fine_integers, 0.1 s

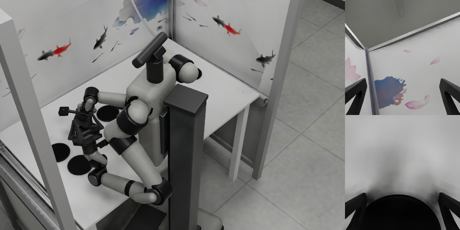R 481 -14 14, 37 17 -92, 45 -89 2, 89. L 255 164 359, 37 -35 86, -9 -94 -34, 90. Base. Camera -588 1011 1573, 33 -61 -72, -88 -48 0
48118,-1374,1382,-29181,-6925,-6191,8911,25504,16380,35943,5999,-5543,30104,8955,0,0,0

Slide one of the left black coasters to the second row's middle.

47865,-1327,1504,-29165,-6913,-6082,8912,25514,16400,35936,6008,-5534,30120,8918,0,0,0
